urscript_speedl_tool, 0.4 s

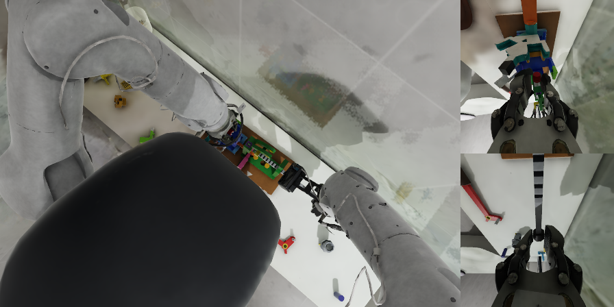R 241 898 38, 1 100 2, 62 -2 79, 22. L -1 878 223, 23 97 1, 61 -15 78, 15. Camera 994, 0 98 18, 100 0 0

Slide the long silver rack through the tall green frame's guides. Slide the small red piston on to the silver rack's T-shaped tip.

speedl(in_tool([0.010, 0.001, 0.002, 0.00, 0.00, 0.00]), a=5) # right
rq_move(255) # right
speedl(in_tool([0.000, 0.000, 0.000, 0.00, 0.00, 0.00]), a=5) # left
rq_move(255) # left
